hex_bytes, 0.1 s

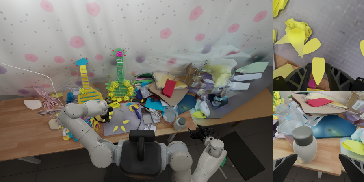R 432 1176 396, -29 58 76, 94 0 35, 82. L -285 1288 521, 0 100 1, 58 0 -81, 24. Camera 1331, -1 85 53, 100 1 0

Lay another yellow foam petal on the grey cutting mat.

80080080080080080000081B81A8048177F087BD6B
